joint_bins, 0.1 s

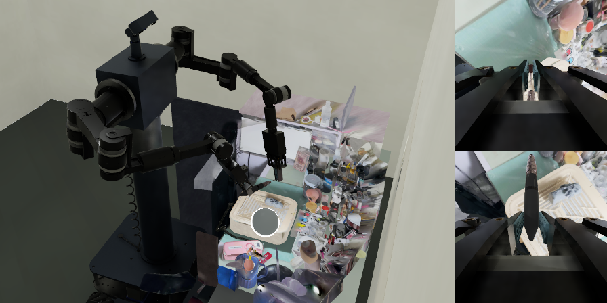R joints -10 56 -87 83 56 -4, 491 -79 138, 27 39 -88, 83 -56 1, 25. L joints 4 91 -39 94 -71 83, 586 63 129, 23 -16 -96, 80 -53 28, 7. Camera 918 -1470 1321, -28 78 -56, 94 34 0

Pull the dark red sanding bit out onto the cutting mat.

128 128 124 120 129 145 0 129 128 129 129 129 128 0
